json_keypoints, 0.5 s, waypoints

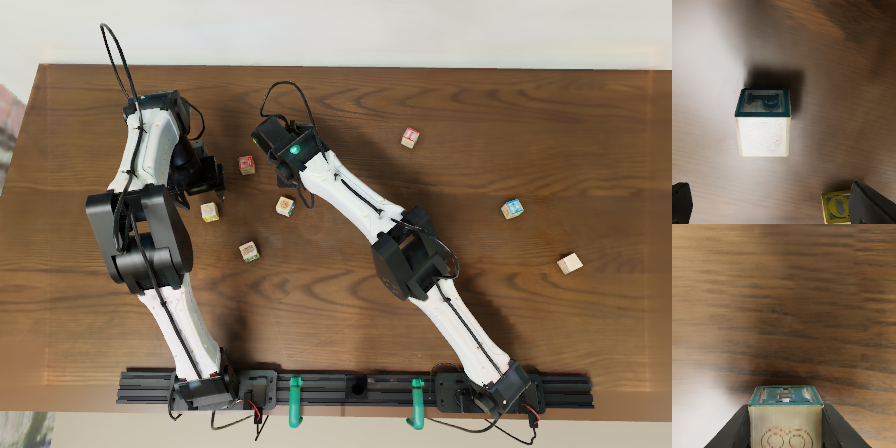R 450 110 34, 39 -1 -92, 1 -100 1, 30. L 367 315 75, -22 -6 -97, 26 -97 0, 70. Camera 27 37 896, 33 1 -94, 1 -100 0
{"right": {"points": [403.8, 110.7, 144.9, 450.0, 134.5, 34.0, 450.7, 85.0, 34.7]}, "left": {"points": [392.8, 321.8, 192.3, 378.4, 270.9, 75.5, 355.1, 358.1, 75.3]}}

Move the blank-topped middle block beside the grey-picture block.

{"right": {"points": [404.7, 111.0, 139.1, 451.5, 121.0, 28.6, 452.0, 101.0, 28.8]}, "left": {"points": [393.9, 321.9, 192.7, 378.8, 271.0, 76.0, 355.3, 358.2, 75.9]}}
